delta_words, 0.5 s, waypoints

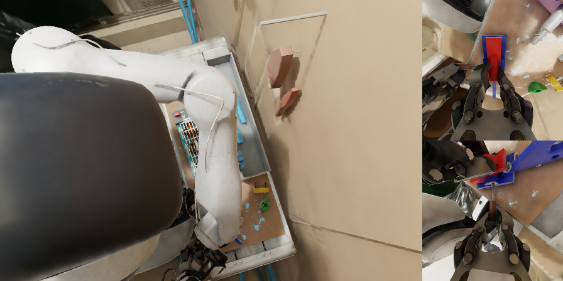R -50 1034 -130, 8 67 74, 63 54 -56, 14. L 7 1010 -57, -5 100 0, 67 3 74, 12. Camera 1056, 0 98 19, 100 0 0

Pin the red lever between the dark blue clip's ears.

R right 10 away 10 tipaway 0 close 14 L right 0 close 12
